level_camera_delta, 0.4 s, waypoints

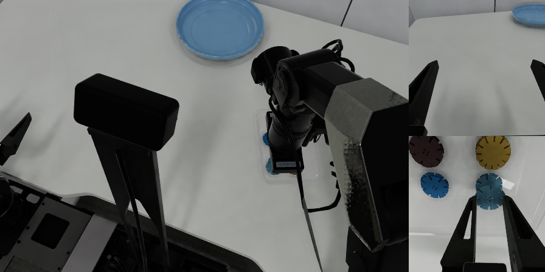R 129 653 315, -1 100 1, 3 1 -100, 28. L -343 574 371, 40 3 91, 91 6 -41, 97. Camera 690, 0 87 49, 100 0 0

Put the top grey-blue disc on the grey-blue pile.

R499513500500501499499
